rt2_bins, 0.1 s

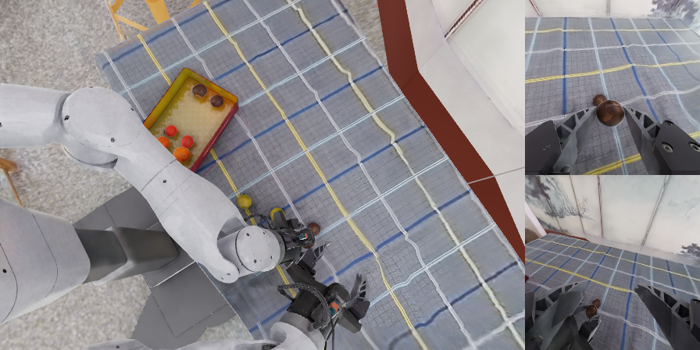R 465 -296 246, 80 24 -56, 28 -96 0, 79. L 452 -239 77, 56 -22 -80, -25 -96 9, 41. Camera 360 -189 878, 10 17 -98, 86 -51 0

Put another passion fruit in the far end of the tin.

0 128 128 128 128 128 128 0 128 128 128 128 128 128 134
